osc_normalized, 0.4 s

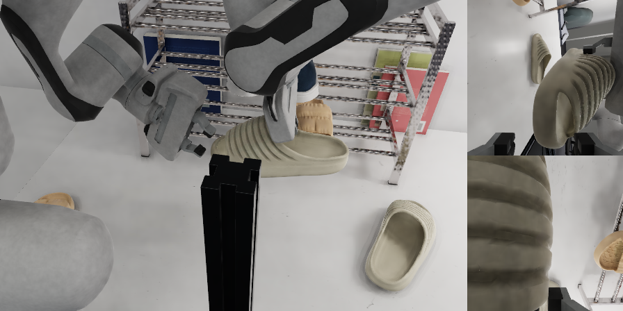R 415 -5 255, 4 -34 -94, 100 1 3, 7. L 377 159 226, -33 -85 -40, -14 -38 91, 48. Camera -225 4 704, 76 12 -64, 16 -99 0

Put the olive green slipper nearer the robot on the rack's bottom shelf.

[0.001, 0.002, -0.001, 0.000, 0.000, 0.000, 1.00, -0.018, -0.040, -0.055, 0.000, 0.000, 0.000, -0.23]
